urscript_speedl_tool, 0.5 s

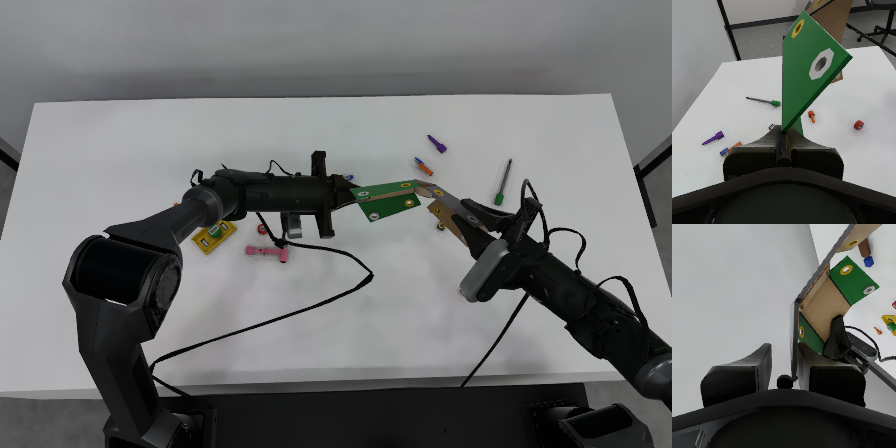R 174 638 276, -60 25 76, -37 76 -53, 20. L 27 737 353, 91 39 16, 10 15 -98, 3. Camera 954, -2 93 38, 100 2 0

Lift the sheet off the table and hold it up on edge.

speedl(in_tool([0.000, -0.002, 0.001, 0.00, 0.00, 0.00]), a=5) # right
rq_move(202) # right
speedl(in_tool([-0.003, 0.000, 0.001, 0.00, 0.01, 0.00]), a=5) # left
rq_move(255) # left
